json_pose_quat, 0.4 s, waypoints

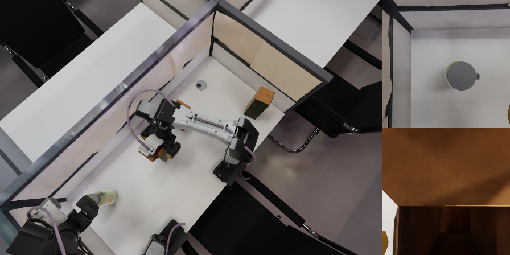R 259 -46 186, -10 51 -85, 99 13 -4, 94. L 278 281 317, 48 2 -88, 1 -100 -1, 94. Camera 75 -30 1009, 17 -19 -97, -74 -67 0
{"right": {"position": [0.259, -0.046, 0.186], "rotation": [0.215, -0.639, -0.720, -0.164], "gripper": 0.094}, "left": {"position": [0.278, 0.281, 0.317], "rotation": [0.007, -0.969, -0.004, -0.248], "gripper": 0.094}}

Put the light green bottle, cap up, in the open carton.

{"right": {"position": [0.251, -0.067, 0.244], "rotation": [0.212, -0.660, -0.695, -0.190]}}
